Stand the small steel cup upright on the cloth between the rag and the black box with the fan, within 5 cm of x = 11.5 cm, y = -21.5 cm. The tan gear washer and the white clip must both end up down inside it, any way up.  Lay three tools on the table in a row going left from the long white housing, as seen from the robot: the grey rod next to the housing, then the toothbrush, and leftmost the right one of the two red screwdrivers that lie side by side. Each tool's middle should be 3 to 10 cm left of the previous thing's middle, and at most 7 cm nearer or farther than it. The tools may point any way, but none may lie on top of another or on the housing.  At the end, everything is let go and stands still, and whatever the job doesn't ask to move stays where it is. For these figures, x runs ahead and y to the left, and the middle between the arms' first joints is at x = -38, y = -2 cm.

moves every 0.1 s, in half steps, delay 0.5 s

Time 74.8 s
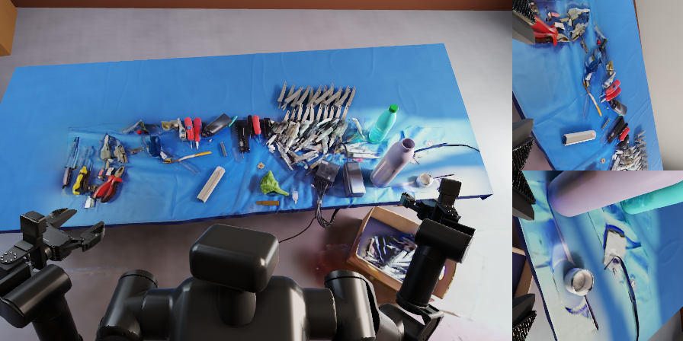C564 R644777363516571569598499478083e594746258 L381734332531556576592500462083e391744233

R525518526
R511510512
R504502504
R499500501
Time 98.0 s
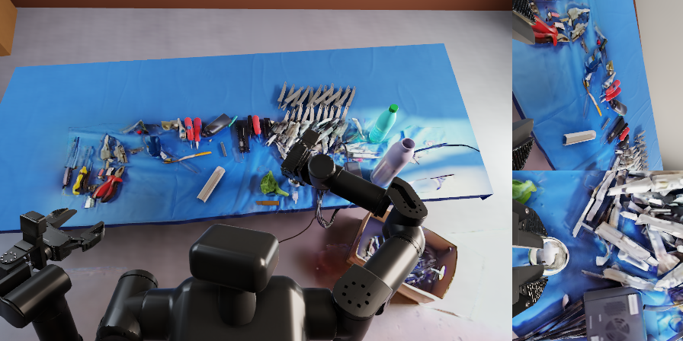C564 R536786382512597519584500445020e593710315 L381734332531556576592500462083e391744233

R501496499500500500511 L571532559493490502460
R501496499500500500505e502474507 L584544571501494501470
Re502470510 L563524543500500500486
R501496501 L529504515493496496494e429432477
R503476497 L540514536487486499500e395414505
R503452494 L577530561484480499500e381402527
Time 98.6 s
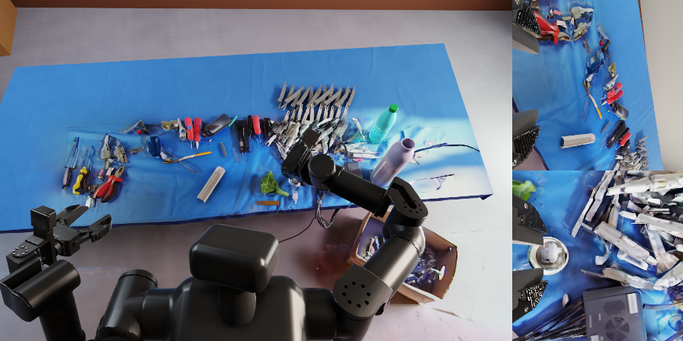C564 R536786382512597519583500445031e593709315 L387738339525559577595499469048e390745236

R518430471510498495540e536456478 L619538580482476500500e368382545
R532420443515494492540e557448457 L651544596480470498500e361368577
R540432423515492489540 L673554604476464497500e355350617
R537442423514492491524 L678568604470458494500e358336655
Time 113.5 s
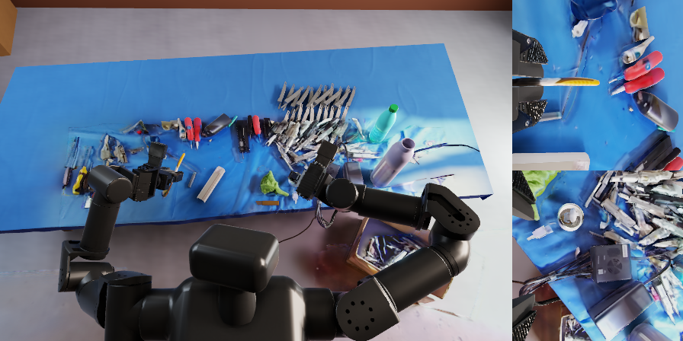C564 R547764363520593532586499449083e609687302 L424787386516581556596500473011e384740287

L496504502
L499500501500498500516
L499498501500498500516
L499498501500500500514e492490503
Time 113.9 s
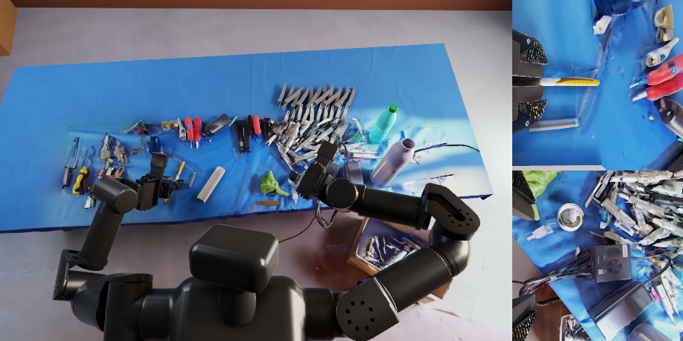C564 R547764363520593532586499449083e609687302 L424794385516581556596500473011e382741281

L500498503500500500506e492490503
L499498501
L500496503
L500496503
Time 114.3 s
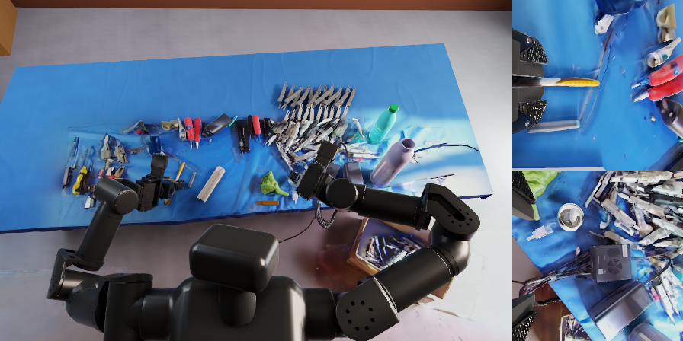C564 R547764363520593532586499449083e609687302 L423795385515582556597501474019e381739281

hold
hold
hold
hold
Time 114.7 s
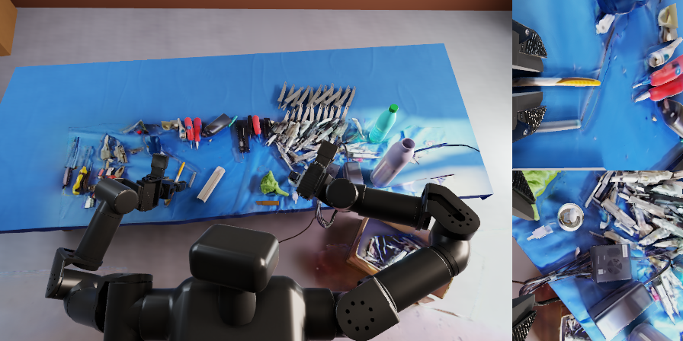C564 R547764363520593532586499449083e609687302 L423795384515582556596501474025e380738281

hold
L499478499
L498454496
L514434521502488504495
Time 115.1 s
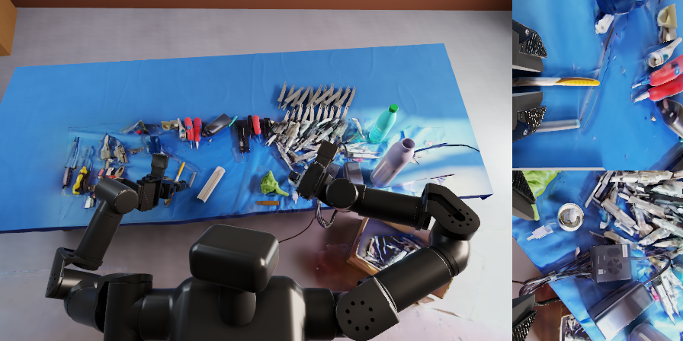C564 R547764363520593532586499449083e609687302 L423794385515582556596501474025e381739282

L531428544503476508495
L569452570505468507500e580520588
L577480588503460511500e593510594
L582502588499460513500
L584502592501462511500
L556510588502474510500
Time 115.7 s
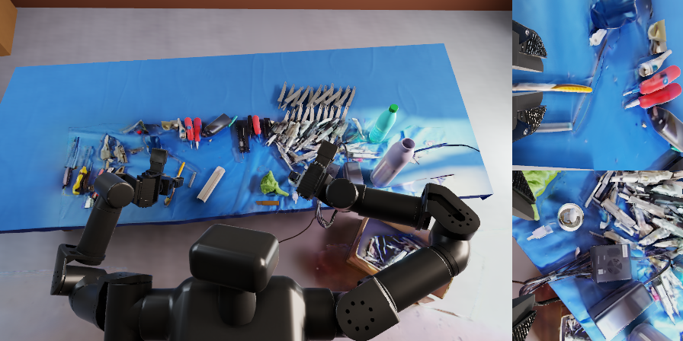C564 R547764363520593532586499449083e609687302 L424784387505582556598506483022e387740289

L537522579502486507500
L510524558500492503500
L506518538
L501508520
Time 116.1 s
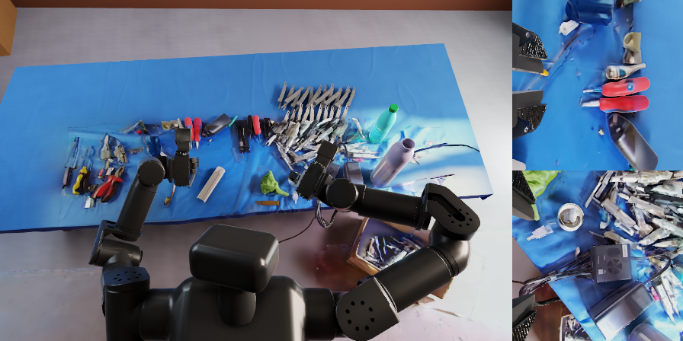C564 R547764363520593532586499449083e609687302 L437783406480581555598515514021e405742306

L503502506
L507500501
L506500500
L506500500
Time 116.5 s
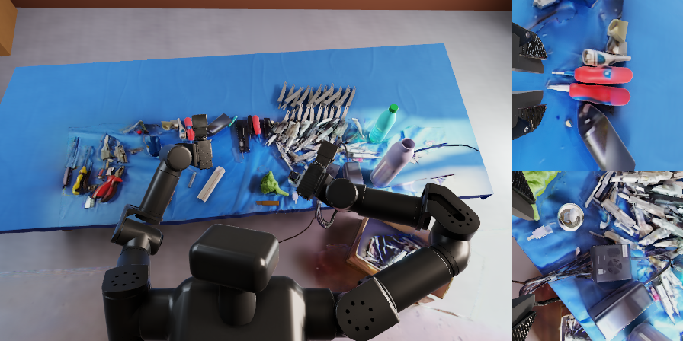C564 R547764363520593532586499449083e609687302 L441787418474580554596517521021e416739315

L506500500
L506500500
hold
hold
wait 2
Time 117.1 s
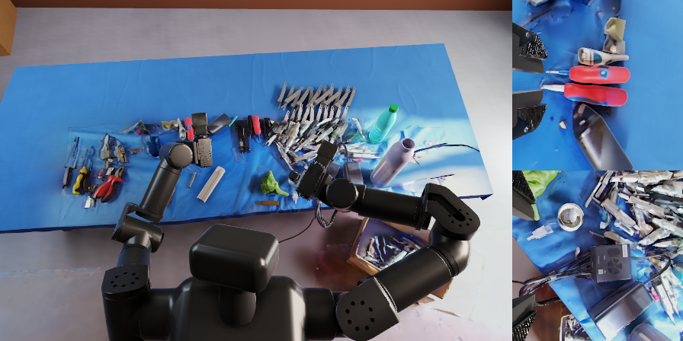C564 R547764363520593532586499449083e609687302 L441788418474580554596518521021e417738316

L498508514500498500500
L496516529500496500500
L494516527
L497512521501496501500
L496514513
L499514507
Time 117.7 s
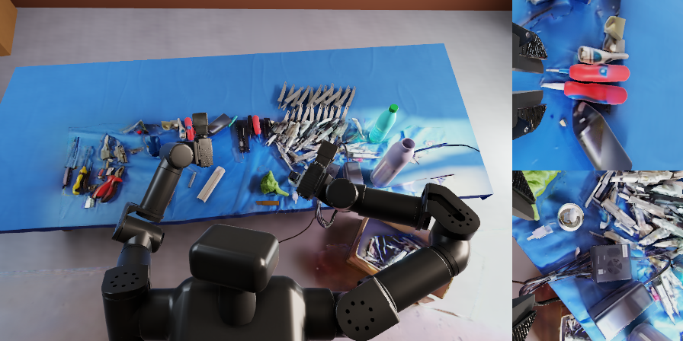C564 R547764363520593532586499449083e609687302 L442788419474580554596517521021e418737317

L499514504e493490507
L499514504e492490506
L493508502499500501480
L491506498499500501480
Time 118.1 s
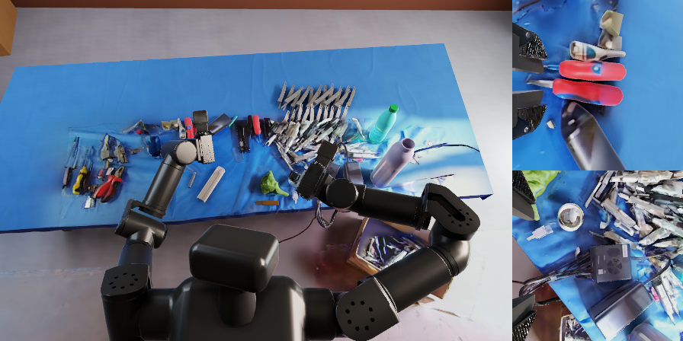C564 R547764363520593532586499449083e609687302 L441792424473580554596517523021e419735319

L491506498499500501487
L491506498499500501493
L493506496499500501493
L493506496499500501493
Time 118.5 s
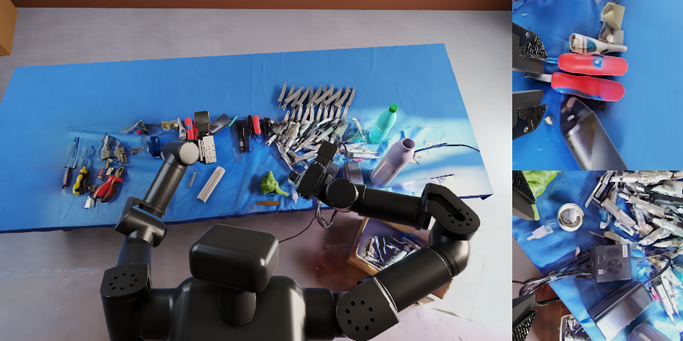C564 R547764363520593532586499449083e609687302 L442793425473580554596516523015e419734320

L493506496
L493506496
L493506496
L493506496
L494506497
L496504496
L496504496
L496506496
L497480494
L498454493
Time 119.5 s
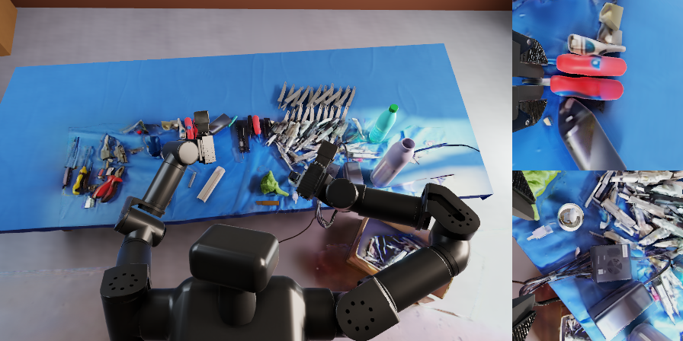C564 R547764363520593532586499449083e609687302 L442793425473579555596517523009e419734320

L498416487
L496390483503504497493
L468422452503512497493
L442464424504516498493
L423496403503518500493
L428500400501520499493
L427498402501520499493
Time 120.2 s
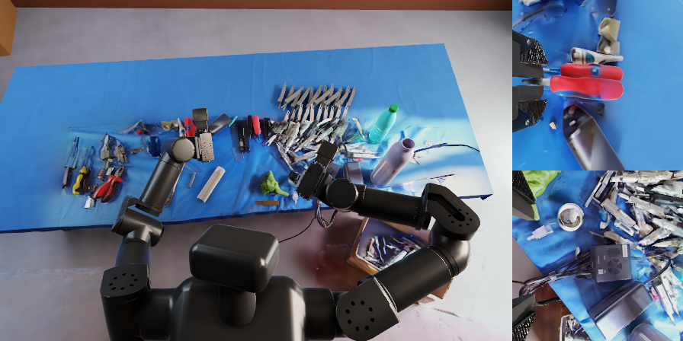C564 R547764363520593532586499449083e609687302 L440781420473580553596519521009e414735317

L427498402500520500493
L425500401501520501493
L425500401501520501493
L426510403501518501493e411446377
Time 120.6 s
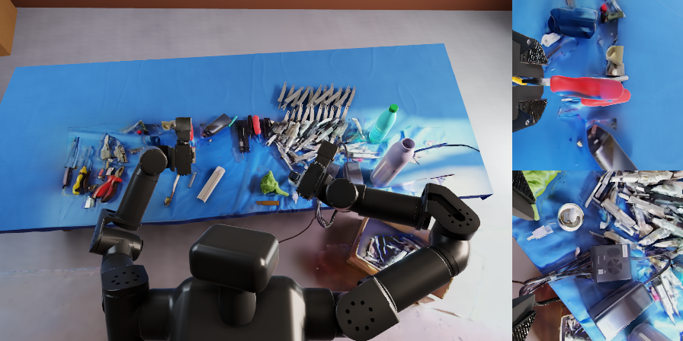C564 R547764363520593532586499449083e609687302 L427777403481580557598518508009e397738304

L426518409501516501493e425440374
L450544439500510503493
L474566469
L498556487
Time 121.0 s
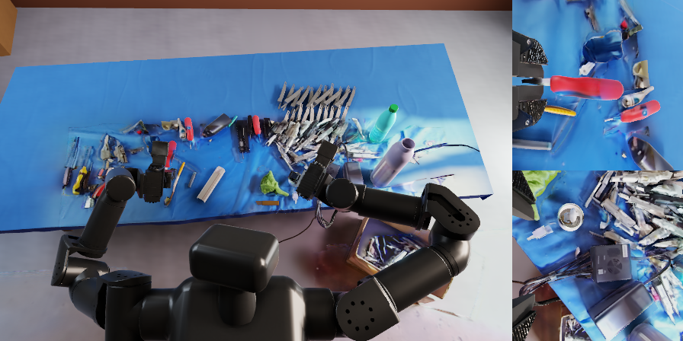C564 R547764363520593532586499449083e609687302 L413778382490580559598517493009e379735284

L504536493
L504522501
L506520503
L506510503
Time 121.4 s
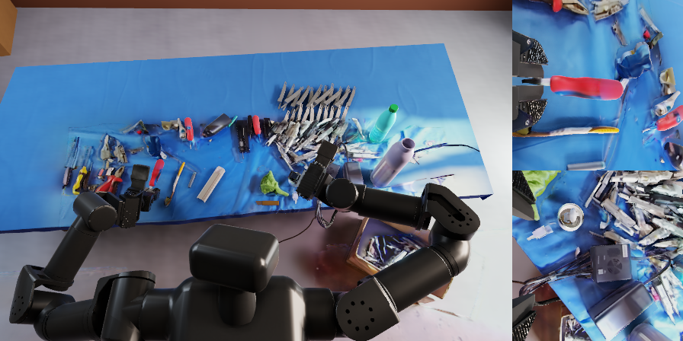C564 R547764363520593532586499449083e609687302 L402786370494580560597519486009e369728266

L506500503
L506498503
L506498503
L506498503
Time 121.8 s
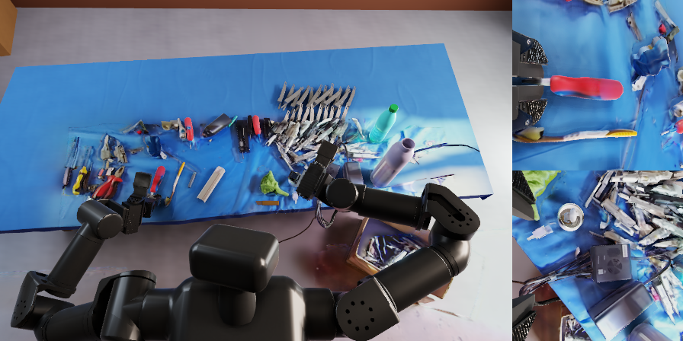C564 R547764363520593532586499449083e609687302 L402793369493580560597519486009e370730263

L504498501
L504498501
L504498501
L504498501
L504498501
L504498501
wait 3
L500498500500500500514
L500498500500500500514
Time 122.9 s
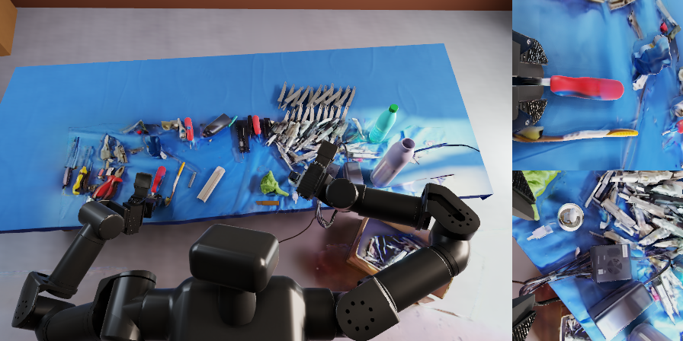C564 R547764363520593532586499449083e609687302 L403793369494580560597518486009e370730263

L499498501500500500512
L499496501500500500505
L497470494
L495444488
L518416474501494493540
L545404459498488487540
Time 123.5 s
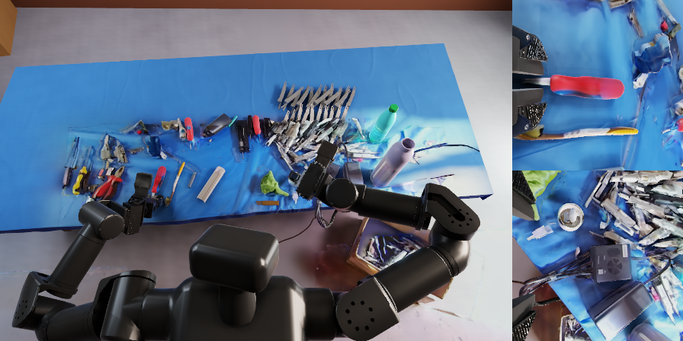C564 R547764363520593532586499449083e609687302 L403793369494580560597518486021e370730263

L571414457498486482540
L581428460499484480535e504506504
L568452470499488483524e500500500
L550468478498494487514
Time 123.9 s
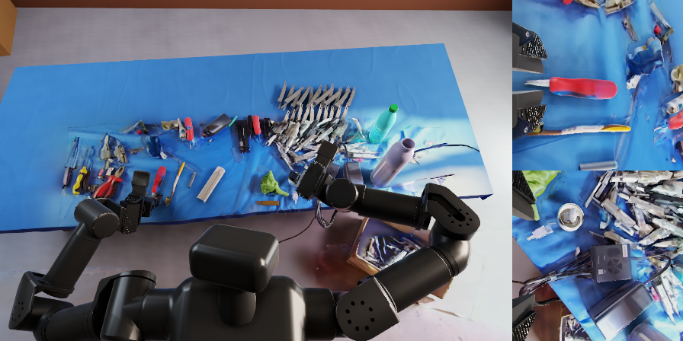C564 R547764363520593532586499449083e609687302 L404783366495580559598516488030e369729263

L521484489500496494506
L507496495
Le494492497
Le493490499
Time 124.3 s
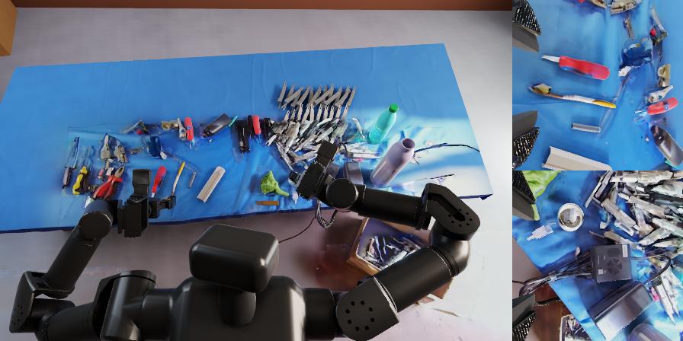C564 R547764363520593532586499449083e609687302 L419769358499582558600502498078e369729263

hold
hold
hold
hold
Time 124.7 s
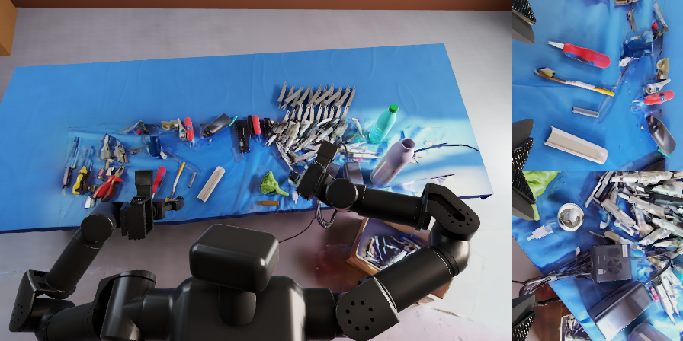C564 R547764363520593532586499449083e609687302 L422767357501582558600500500083e369729263

hold
hold
hold
hold
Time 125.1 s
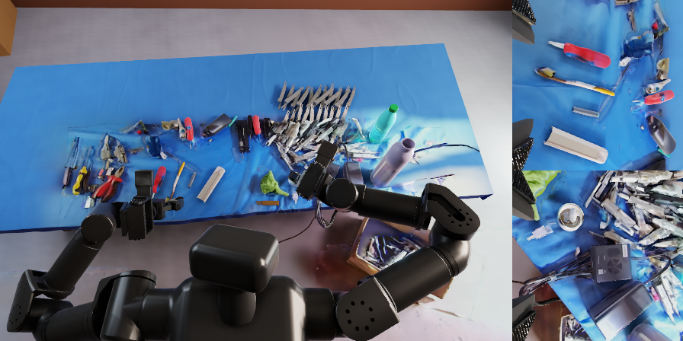C564 R547764363520593532586499449083e609687302 L421767357500582558600500500083e368728263

hold
hold
hold
hold
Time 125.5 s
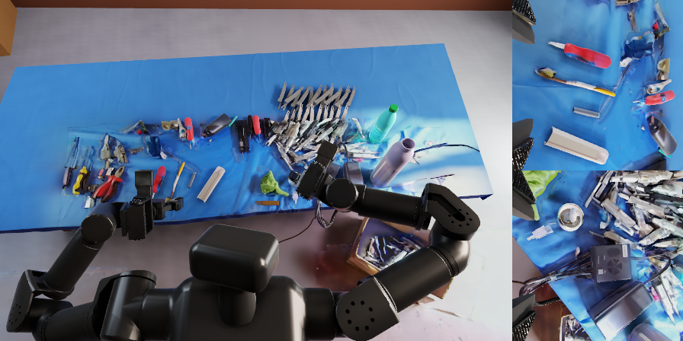C564 R547764363520593532586499449083e609687302 L421767357500582558600500500083e368728263

hold
